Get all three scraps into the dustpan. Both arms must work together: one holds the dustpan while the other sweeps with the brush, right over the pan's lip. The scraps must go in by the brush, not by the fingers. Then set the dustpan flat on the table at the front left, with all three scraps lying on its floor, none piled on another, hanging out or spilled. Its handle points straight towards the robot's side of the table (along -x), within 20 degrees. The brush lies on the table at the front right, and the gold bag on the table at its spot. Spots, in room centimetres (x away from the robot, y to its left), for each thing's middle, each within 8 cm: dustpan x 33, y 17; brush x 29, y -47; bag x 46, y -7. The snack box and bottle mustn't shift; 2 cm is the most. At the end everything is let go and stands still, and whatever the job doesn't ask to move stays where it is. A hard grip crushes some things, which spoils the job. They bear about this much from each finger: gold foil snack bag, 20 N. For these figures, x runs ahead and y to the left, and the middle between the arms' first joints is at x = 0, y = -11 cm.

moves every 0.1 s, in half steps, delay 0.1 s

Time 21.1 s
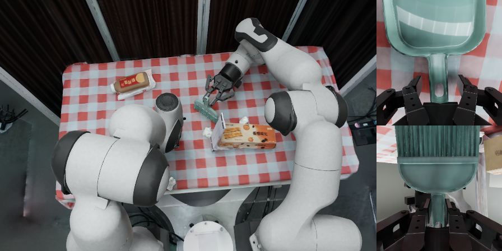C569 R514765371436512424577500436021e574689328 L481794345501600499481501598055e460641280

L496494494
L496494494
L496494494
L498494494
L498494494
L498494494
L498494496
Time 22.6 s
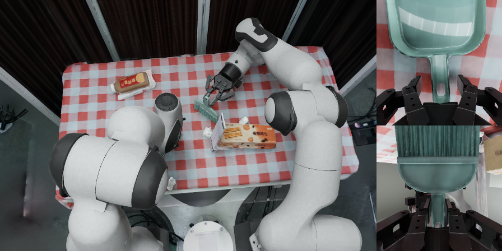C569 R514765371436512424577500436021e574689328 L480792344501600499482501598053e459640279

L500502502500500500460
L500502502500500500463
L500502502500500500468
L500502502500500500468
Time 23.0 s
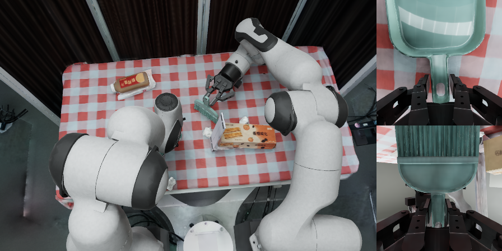C569 R514765371436512424577500436021e574689328 L480792344501600499482501598032e459640279

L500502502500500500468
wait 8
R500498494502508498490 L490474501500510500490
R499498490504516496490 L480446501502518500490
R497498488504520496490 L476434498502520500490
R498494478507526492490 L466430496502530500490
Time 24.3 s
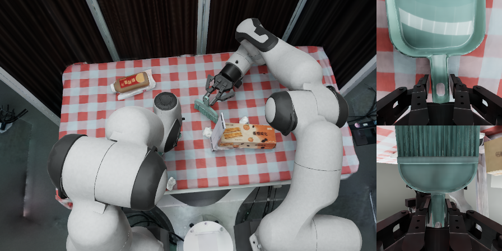C569 R514765372434512426575500434021e575688327 L479791345501600499486501599029e458639277

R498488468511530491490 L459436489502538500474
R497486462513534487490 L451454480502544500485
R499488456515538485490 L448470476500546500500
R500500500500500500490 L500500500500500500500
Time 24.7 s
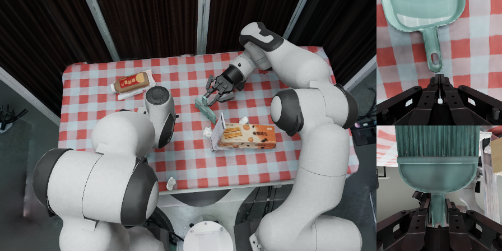C569 R512766372425516435565499424021e576681325 L473783346501600499504501600001e455636271

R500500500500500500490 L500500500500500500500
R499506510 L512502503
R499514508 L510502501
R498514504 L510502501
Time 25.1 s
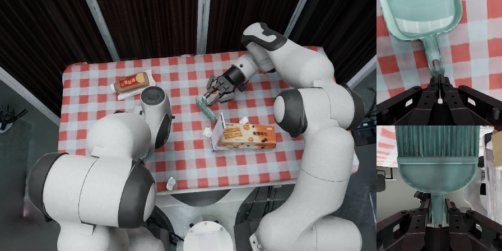C569 R513764372423517438563500422021e576676322 L471782345501600499507500600001e454635269

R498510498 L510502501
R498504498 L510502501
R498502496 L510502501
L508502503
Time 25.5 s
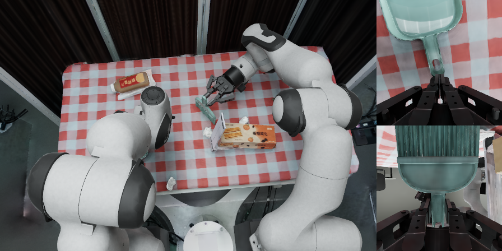C569 R512765372424516438563500422021e576678323 L472782345501600499507500600001e454635269

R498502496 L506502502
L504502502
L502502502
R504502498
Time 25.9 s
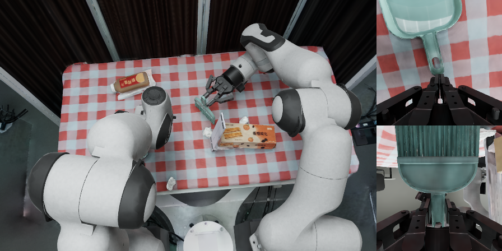C569 R512765372424516437564500423021e576678323 L472782345501600500507500600001e454635269

R504502498
R504502498
R504502498 L488506499500490502540
R504502498 L476508496500480506540
L464510495499472508540
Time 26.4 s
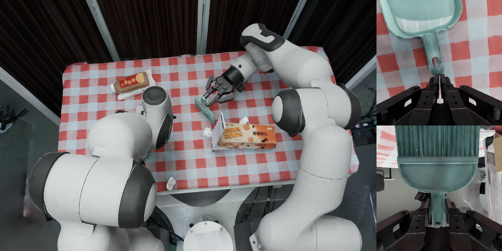C569 R512765372424517437564499423021e576678323 L472783345501600499505501600010e454636270

L452510493499468510539
L453508491499472510527
L457506489499474510515
L469518488499482508500
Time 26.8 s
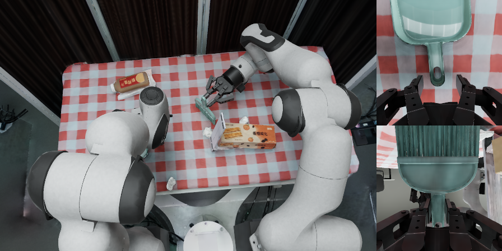C569 R512766372424517437564499423021e576678323 L467784345498600499490501600053e454636271

L479526488500490506500
L487530489500494504500
L491532491
L490530495
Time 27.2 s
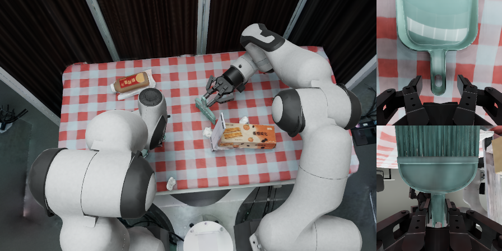C569 R512766372424517437564499423021e576678323 L465787344497600497484502599055e454637273

L490526497e521510518
L490522499e523510516
L494520500
L498520500
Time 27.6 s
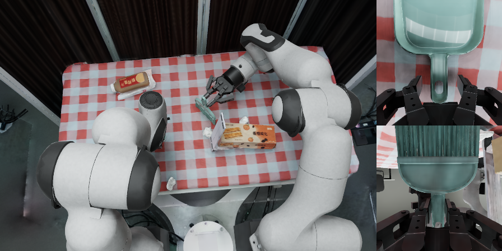C569 R512766372424517437564499423021e576678323 L464791344495600497483502598055e456638276

L498516500
L494510502
L492504501
L494500504
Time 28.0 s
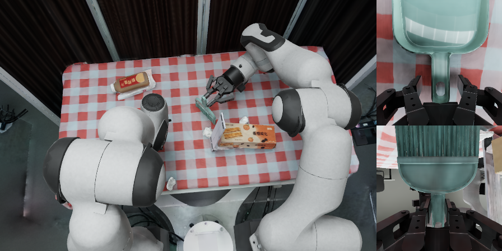C569 R512766372424517437564499423021e576678323 L465793343495600497483502598055e458639278

L494498504
L496498502
hold
hold
